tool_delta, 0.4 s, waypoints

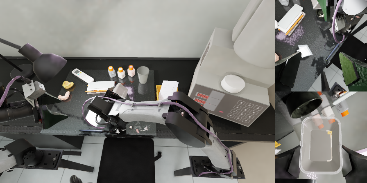R -110 549 381, -7 55 83, -83 -49 26, 74. L -324 452 242, 71 47 52, 58 0 -81, 86. Camera 645, -2 82 57, 100 3 0

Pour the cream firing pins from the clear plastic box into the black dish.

R501500502499499500489 L500500500500500500501
